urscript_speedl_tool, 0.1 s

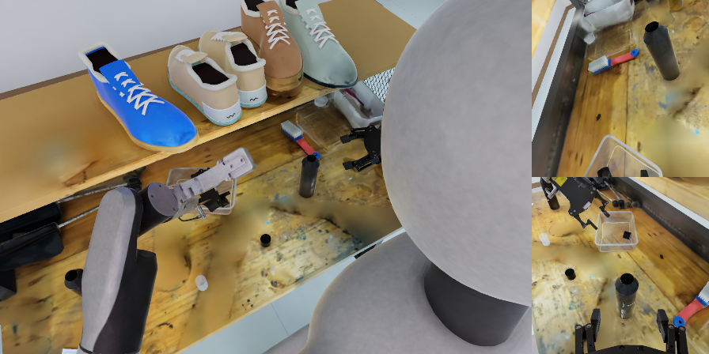R 181 555 477, -87 49 6, 7 0 100, 68. L -105 614 424, 32 68 65, 50 47 -73, 38. Camera 724, 0 81 59, 100 0 0

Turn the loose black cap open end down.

speedl(in_tool([0.000, 0.000, 0.000, 0.00, 0.00, 0.00]), a=5) # right
rq_move(2) # right
speedl(in_tool([0.060, 0.161, 0.066, -0.60, 0.26, 0.28]), a=5) # left
rq_move(116) # left
